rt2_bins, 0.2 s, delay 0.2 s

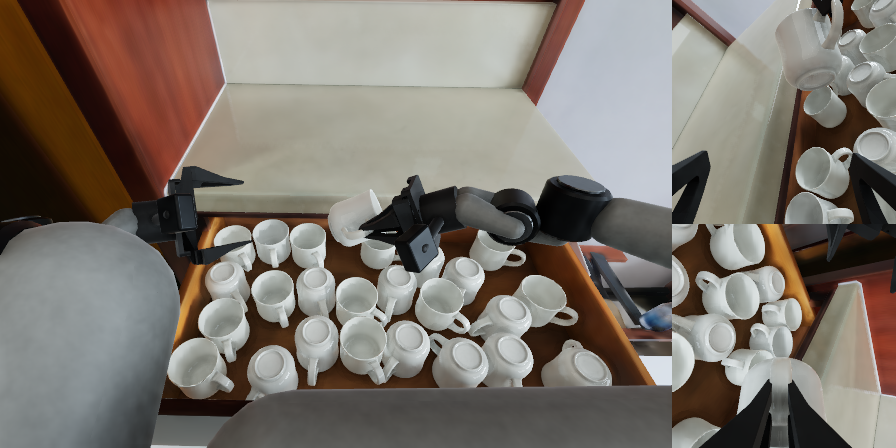R 402 1 262, 19 83 -52, 42 41 81, 9. L 424 194 277, 41 -88 -25, -71 -13 -69, 86. Base. Camera 64 57 624, 70 -2 -72, -1 -100 1

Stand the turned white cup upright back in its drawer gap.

0 129 130 119 100 120 134 255 128 128 128 128 128 128 6 128 128 128
